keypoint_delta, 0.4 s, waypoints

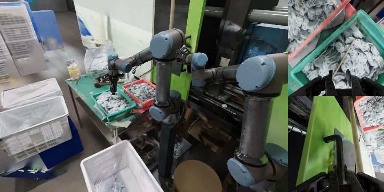R 282 424 1119, -10 34 93, -99 0 -11, 19. L -244 690 1087, -8 100 2, -11 1 -99, 38. Camera 823, 0 56 83, 100 0 0

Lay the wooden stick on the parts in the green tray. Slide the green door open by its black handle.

R486500519482500499519500503 L494490502530501502492502491
